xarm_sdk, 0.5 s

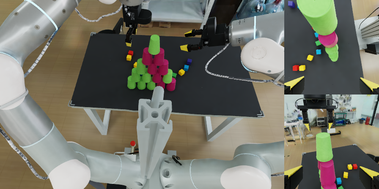R 525 -110 415, 22 89 -39, 97 -25 -2, 81. L 541 139 409, -2 0 -100, -98 18 2, 84. Camera -90 49 962, 50 3 -86, 6 -100 0
right.set_servo_cartesian([525.1, -110.0, 414.7, -177.3, -66.7, 73.3])
right.set_gripper_position(817)
left.set_servo_cartesian([541.2, 139.3, 409.0, 178.8, 0.1, -100.2])
left.set_gripper_position(840)

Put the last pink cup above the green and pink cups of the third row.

finish()
